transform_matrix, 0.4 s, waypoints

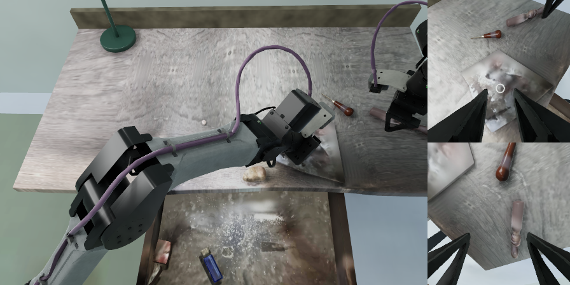R 456 -358 74, 0 8 -100, 87 -49 -4, 88. L 389 -139 63, 44 -54 -71, -78 -62 -1, 41. Camera 19 29 672, 50 7 -86, 5 -100 -5
right matrix: 0.491 0.871 0.001 0.456 0.868 -0.490 0.080 -0.358 0.070 -0.039 -0.997 0.074; gripper: 0.088
left matrix: 0.441 -0.781 0.442 0.389 -0.563 -0.624 -0.542 -0.139 0.699 -0.010 -0.715 0.063; gripper: 0.041

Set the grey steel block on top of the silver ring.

right matrix: 0.620 0.780 0.080 0.454 0.774 -0.625 0.098 -0.301 0.127 0.001 -0.992 0.082; gripper: 0.090
left matrix: 0.464 -0.725 0.510 0.385 -0.488 -0.689 -0.536 -0.086 0.739 -0.001 -0.673 0.097
